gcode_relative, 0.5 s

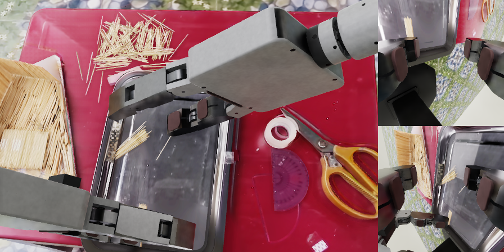R 596 -15 60, -6 77 -64, 5 -64 -77, 101. L 420 -46 50, -5 -65 -76, -5 -76 65, 102. Camera 375 -136 611, 35 9 -93, 7 -99 -7

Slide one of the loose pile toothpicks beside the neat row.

T1 G91 G1 X0.7 Y1.1 Z0.0
T2 G91 G1 X0.0 Y0.0 Z0.3 A0.0 B0.0 C0.0 S102.0
